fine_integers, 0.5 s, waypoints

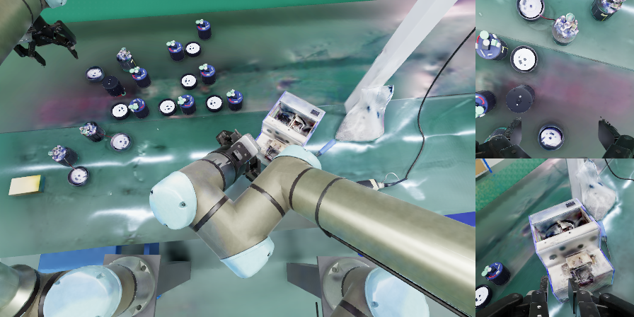R 338 -30 199, 61 -41 -68, -73 -63 -27, 26. L 620 534 200, 0 0 -100, -34 94 0, 87. Camera 82 -2 764, 37 1 -93, 1 -100 -1
33810,-3034,19878,24785,-13050,12138,2609,61973,53379,20022,-5403,30928,73,8730

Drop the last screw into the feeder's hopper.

32529,-6211,6083,23470,-8494,14416,2593,61954,53371,20004,-5404,30928,74,8760
